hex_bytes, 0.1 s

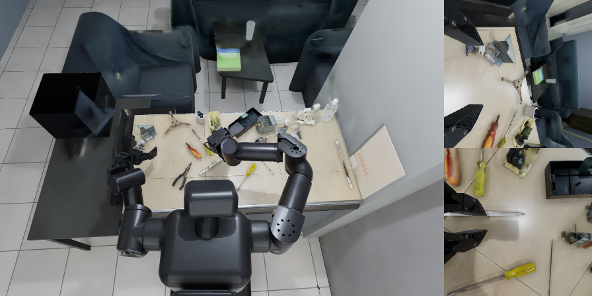R 37 1191 586, 11 99 9, 64 0 -77, 27. L -350 1146 631, 24 59 77, 95 0 -30, 103. Camera 1260, 2 88 47, 100 -2 0

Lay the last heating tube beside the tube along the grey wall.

7D27D47F8800800800BA3800800800800800800000
